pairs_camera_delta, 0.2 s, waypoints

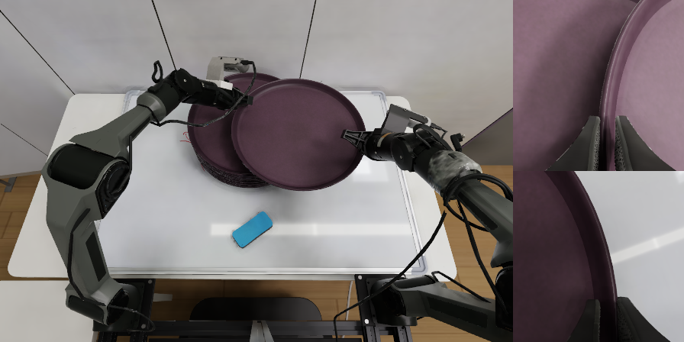R 272 -66 691, -1 -12 99, 94 35 5, 9. L -38 -193 755, 58 -8 81, 80 24 -55, 7. Camera 761, 0 -42 -91

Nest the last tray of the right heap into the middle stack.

R: position x=-49 y=-26 z=+2 rotation rx=+1.3 ry=+1.2 rz=+2.6 grip=-9 | L: position x=-46 y=-29 z=+3 rotation rx=+1.4 ry=+1.0 rz=+1.8 grip=-7
